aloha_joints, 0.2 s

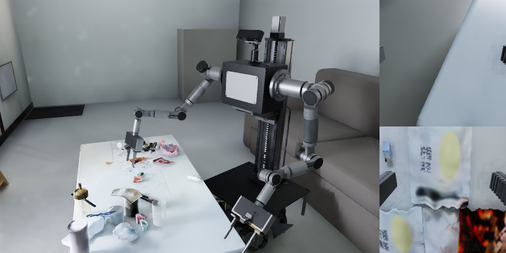R joints 129 -73 -70 -56 6 84 -24, 587 -511 40, 26 0 -97, -3 -100 0, 72. L joints -78 -90 103 -100 16 43 -22, 585 382 33, 73 -1 -69, 2 -100 4, 92. Torso joints 395. Base. Camera 1291 988 862, -58 -74 -34, -79 62 0
[-1.366, -1.562, 1.805, -1.739, 0.272, 0.748, -0.378, 1.00, 2.245, -1.280, -1.228, -0.982, 0.109, 1.469, -0.413, 0.78, 0.395, 0.000, 0.000, 0.000]

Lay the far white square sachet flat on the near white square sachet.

[-1.366, -1.562, 1.805, -1.739, 0.272, 0.748, -0.378, 1.00, 2.239, -1.281, -1.227, -0.928, 0.110, 1.411, -0.419, 0.78, 0.395, 0.000, 0.000, 0.000]
